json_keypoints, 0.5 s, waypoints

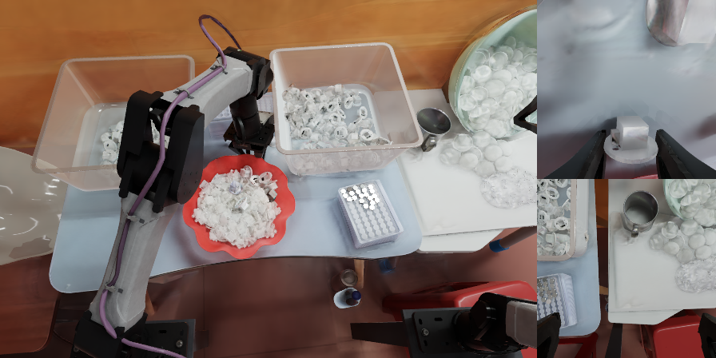R 274 -353 314, 47 0 -88, 2 -100 1, 90. L 390 82 18, -24 -13 -96, -34 -92 21, 32. Camera 23 78 652, 44 -4 -90, -4 -100 2
{"right": {"points": [217.9, -352.5, 419.8, 273.2, -298.0, 313.1, 275.5, -407.6, 314.6]}, "left": {"points": [419.1, 96.9, 133.6, 381.2, 57.8, 23.6, 398.8, 105.2, 12.9]}}

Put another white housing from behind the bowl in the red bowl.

{"right": {"points": [217.8, -352.5, 419.8, 273.1, -297.9, 313.2, 275.4, -407.4, 314.6]}, "left": {"points": [401.0, 141.0, 211.7, 390.9, 91.3, 100.5, 397.5, 136.0, 89.6]}}
